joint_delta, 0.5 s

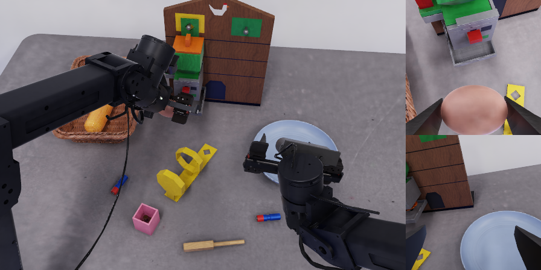R joints 42 74 30 28 38 22, 340 -136 167, 97 5 -26, 0 -98 -19, 88. L joints -28 106 86 -34 -6 -7, 443 106 138, 55 -17 -82, -30 -95 1, 59. Camera -131 -16 743, 64 5 -77, 9 -100 0

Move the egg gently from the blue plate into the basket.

R563853842500596466500 L672614654467540551495
